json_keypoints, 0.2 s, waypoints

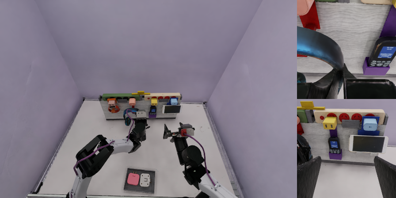R 328 -169 294, 97 17 17, 17 -98 -2, 83. L 482 15 168, 100 6 2, 6 -100 4, 4. Camera -46 -24 880, 69 -1 -72, 1 -100 3
{"right": {"points": [211.7, -189.4, 274.4, 319.3, -118.6, 295.3, 337.2, -219.8, 293.5]}, "left": {"points": [362.4, 7.0, 166.0, 482.9, 2.6, 168.4, 481.4, 26.7, 167.4]}}

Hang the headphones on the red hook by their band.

{"right": {"points": [213.4, -186.9, 275.4, 320.2, -114.2, 294.0, 339.7, -215.2, 292.9]}, "left": {"points": [362.7, 7.0, 169.5, 483.0, 3.4, 173.9, 482.0, 23.3, 172.8]}}
